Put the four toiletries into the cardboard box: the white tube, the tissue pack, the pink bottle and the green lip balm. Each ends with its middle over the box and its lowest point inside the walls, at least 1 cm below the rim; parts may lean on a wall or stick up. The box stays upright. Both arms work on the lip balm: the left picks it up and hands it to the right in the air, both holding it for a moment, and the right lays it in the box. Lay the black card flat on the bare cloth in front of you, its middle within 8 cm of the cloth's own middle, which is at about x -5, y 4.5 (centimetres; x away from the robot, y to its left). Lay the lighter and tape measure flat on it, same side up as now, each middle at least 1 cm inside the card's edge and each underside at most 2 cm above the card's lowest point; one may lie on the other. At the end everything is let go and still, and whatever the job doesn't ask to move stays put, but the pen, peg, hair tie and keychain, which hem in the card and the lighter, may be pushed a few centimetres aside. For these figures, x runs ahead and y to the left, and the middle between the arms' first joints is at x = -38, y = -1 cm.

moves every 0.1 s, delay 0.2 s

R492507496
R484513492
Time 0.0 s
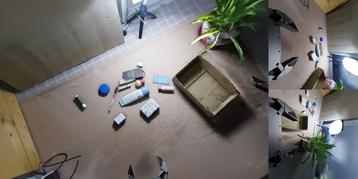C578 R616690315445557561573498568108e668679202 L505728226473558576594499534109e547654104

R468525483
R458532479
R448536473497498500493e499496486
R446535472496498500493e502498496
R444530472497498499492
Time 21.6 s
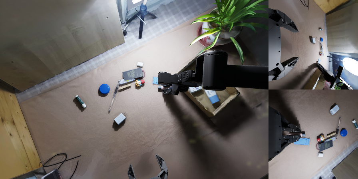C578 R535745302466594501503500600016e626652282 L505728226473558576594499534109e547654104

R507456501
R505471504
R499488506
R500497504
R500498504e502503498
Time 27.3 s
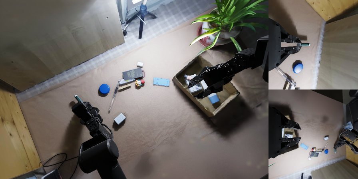C578 R556702290460588475451502587038e661629287 L437740282455571554576499565017e502680176

R496505490499481503500 L501491500
R499505494499489501500 L501501498
R500503498
hold
hold
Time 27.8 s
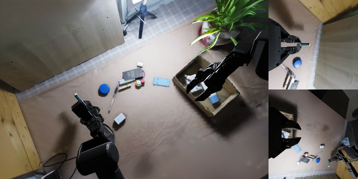C578 R554701287464586465429500571038e660629287 L439732281454570554576500564017e501680174

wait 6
L512497497500508500490
L523495494500516500490
L532494489500521501490
L541493487500523501490
L551492486499524501490
L557490486499524501490
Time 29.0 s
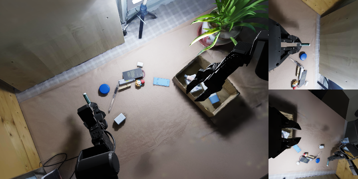C578 R554701286464586464429500570038e660629287 L450729279469570564589499545016e497677164

L563489487499525500490
L565488487499525500490
L566486490500525501490
L567486492500525501490
L566486494500525500490
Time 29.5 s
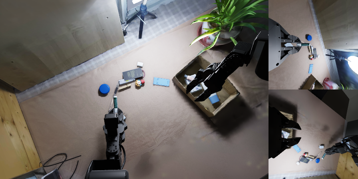C578 R554701286464586464429500570038e660629287 L481723273499570571600499502016e489670150

L565483497500525500490
L564483499500525501490
L565485501500525501490
L562488502500524501490
L559490503501524501490
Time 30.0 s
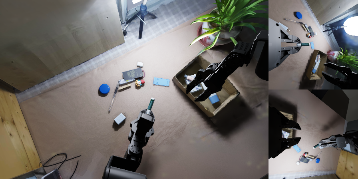C578 R554701286464586464429500570038e660629287 L516715271531570564591499458016e482664152

L548492504501520500490
L537495504501516500490
L517498503500508500490
L505499502
hold
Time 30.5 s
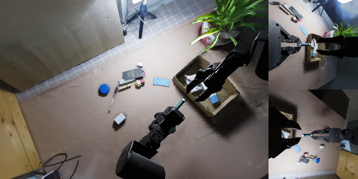C578 R554701286464586464429500570038e659629287 L540711272550570550571499430016e479663165

hold
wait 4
R494509495
R489517490
R489521487
R489521489500499500500
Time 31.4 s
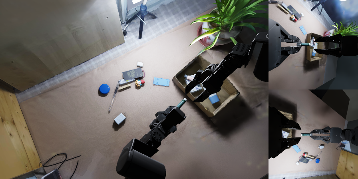C578 R553704285464586464429500570038e658630287 L540711272551570550570499429016e479663166

R492518492
R494515494
R497508498500500500470
R498503499500500500470
R499500501500501500478
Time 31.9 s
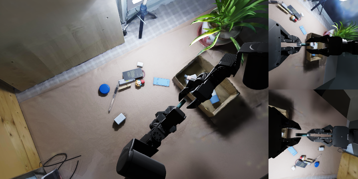C578 R548712280465586464428500569035e654635288 L540711272551570550570499429016e479663166

R499500501500501500492
R499500501500500500492
R499500502500500500492
R500500501
hold
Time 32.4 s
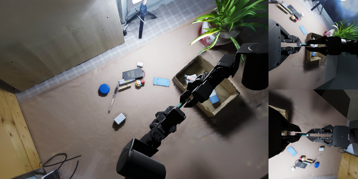C578 R548713280465587464428500569017e653635288 L540711272551570549570499429016e479663166

hold
L500500500501500500521
L500499500501500500521
L494492494500500501517
L487486489500500501506
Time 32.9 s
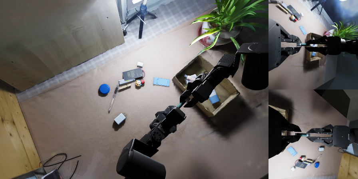C578 R548713280465587464428500569017e653635287 L541711272551570550570499429025e478662165

R509499506500507500490 L484484490500499500500
R518499511500513500490 L484485492499498500500
R525500513500518500490 L483497507497490501510
R527500513500521500490 L482507522495483502510
R531503515500520500490 L483516531494481501519
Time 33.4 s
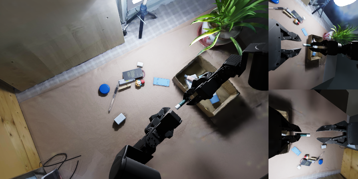C578 R553713283461587469438500579017e659634286 L534705269548571551573499432037e477660163

R533505516500519500490 L480519537495481501515
R537512518500520500490 L476525539494480500524
R538516518500521500490 L472528540494479501518
R538520519499522500490e528501479 L468531539494479501525
R535521521499521500490e523502481 L468531538494479500518
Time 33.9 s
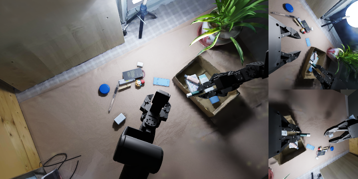C578 R569716292451586487472499596017e675632278 L522715286526578557592496462064e489671178

R529523518499522500490 L465532536493478501526
R523523518499522500490 L465531535493479501518e520495540
R506522508499521500490 L469527534493479501520e517488542
R493520501499521499490 L468524534493479501512
R480519490498518500490 L480518531495481500507
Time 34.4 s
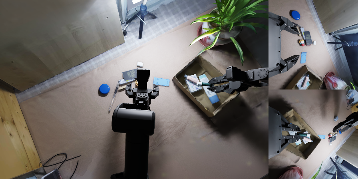C578 R583726303450586507512499599017e684634271 L505731305502585553600497500098e503673198

R476519489499517500490 L483514526495483501500
R483521490499510500490 L493507514497491500500
R491521493 L498501505e492491506
R499514498500500500514 L498501500e487495499
R499506496499499501508e500507496 L493502498
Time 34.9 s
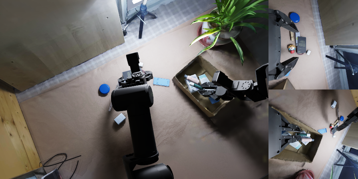C578 R576736300454587520539499592017e677645271 L497738317489589545597499526108e512666215

R498501498499500501506 L497501499
R498501498 L498501499
R498500499 L501502499
hold
hold
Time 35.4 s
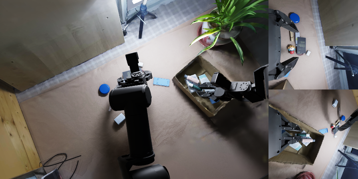C578 R576739300454587520539500592024e677647270 L496738317488589545596500526108e509665214

hold
hold
hold
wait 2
R500489500 L499509505
R500477500 L499519510
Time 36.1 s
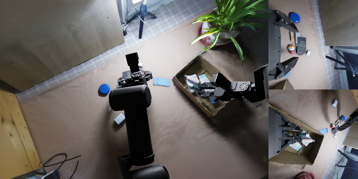C578 R576739300454586520539500592024e677647270 L496738317488589544596500526108e509665215

R500457503 L501522511
R500445504 L501520511
R499451506 L500516509e502482516
R499463506 L500514507e502483515
R500482503 L495507503499501501480
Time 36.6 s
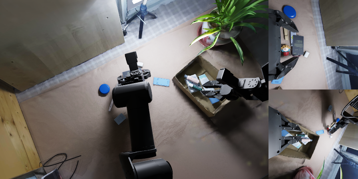C578 R576722298454587518539501592024e679641272 L496747322488589545596499527108e511660220

R500493504e500502499 L500502501499501500480
R501499502e500504498 L502499502500500500484
L503500500500500500492
L502501500500500500492
L502501500500500500492
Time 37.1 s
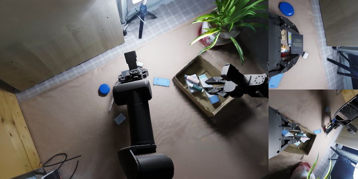C578 R576715300454586520539500592024e680639272 L494750323488589544596500527097e511656224

L500489498
L499477495
L500465492
L504461487
L504476493e486506487
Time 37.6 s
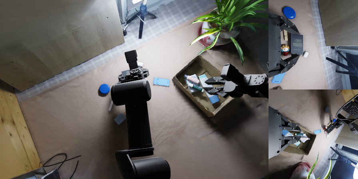C578 R576715300454586520539500592024e680639272 L495744321487589543596501527097e508658221

L500493499e490499495
L496501498
hold
hold
hold
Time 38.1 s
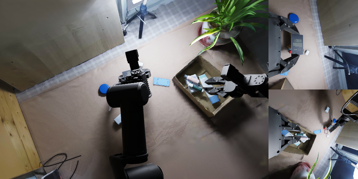C578 R576716300454586520539500592024e680639272 L496736318488589544596500527097e504661215

hold
L505501491
L511502481
L521506464
L527508452e499533453
L529512445502498499490e502536441
L526513442504496502490
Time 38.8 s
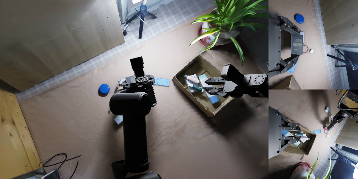C578 R576715300454586520539500592024e680639272 L502736309487589544596500527097e505669205

L531514441506493502490
L533515441507491502490
L537513443508490502490
L543511446508490502490
L538513456506491501490
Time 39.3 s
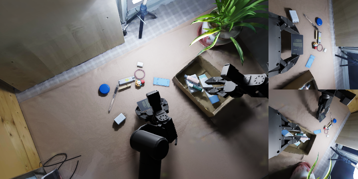C578 R576715300454586520539500592024e680639272 L515741281477582552592501539097e512684173

L528515463505493501490
L514518478503496501490e506497478
L510523489
L501515497499501500514
L500505499499500500512
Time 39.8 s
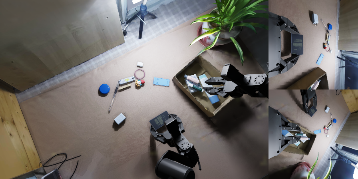C578 R576715300454586520539500592024e680639272 L528748265468576556586499551097e521686151

L499500501500500500510
L500500501500500500505
hold
hold
hold
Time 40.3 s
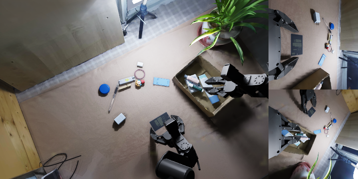C578 R576715300454586520539500592024e680639272 L528750264468576556586499551108e521685151

hold
L498491501
L497481501
L485476508500499500495
L475479512500499500495
L459479520500498500487
L451481523498498500489
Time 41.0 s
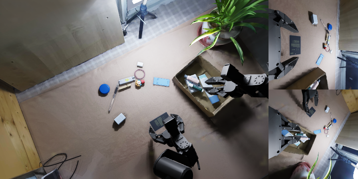C578 R576715300454586520539500592024e680639272 L525744266469578555586499551106e519685153

L442487528497496499484
L441494529495495498488
L442495529494494497484
L443493530494494496489
L443491529494494497485
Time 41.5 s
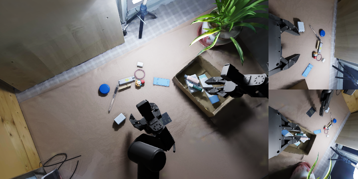C578 R576715300454586520539500592024e680639272 L501739277470583548584499555086e510684168

L442488529495495497490
L445491529497497498492
L446494529
L456497521
L465498516
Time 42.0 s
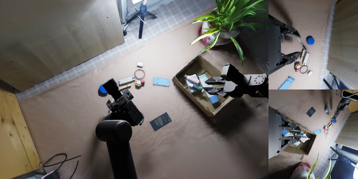C578 R576715300454586520539500592024e680639272 L474736292472588539580499560069e499675190

L481500508
L492499502
hold
hold
hold
